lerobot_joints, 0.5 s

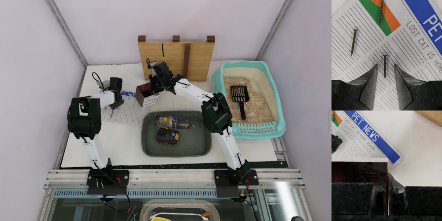R joints 39 133 115 -23 -6 14, 457 102 120, 52 56 -65, 55 -80 -25, 3. L joints -4 111 65 -16 -26 -38, 419 331 21, 46 40 -79, 65 -76 -1, 29. Camera -177 -3 949, 51 3 -86, 0 -100 -3
{"right_j1.pos": 39.1, "right_j2.pos": 132.7, "right_j3.pos": 115.0, "right_j4.pos": -22.7, "right_j5.pos": -6.3, "right_j6.pos": 14.2, "right_grip.pos": 3, "left_j1.pos": -4.3, "left_j2.pos": 111.3, "left_j3.pos": 65.4, "left_j4.pos": -16.0, "left_j5.pos": -25.9, "left_j6.pos": -37.6, "left_grip.pos": 33}

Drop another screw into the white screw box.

{"right_j1.pos": 39.1, "right_j2.pos": 132.7, "right_j3.pos": 115.0, "right_j4.pos": -22.7, "right_j5.pos": -6.3, "right_j6.pos": 14.2, "right_grip.pos": 0, "left_j1.pos": -3.9, "left_j2.pos": 109.4, "left_j3.pos": 61.7, "left_j4.pos": -11.4, "left_j5.pos": -23.3, "left_j6.pos": -32.1, "left_grip.pos": 0}
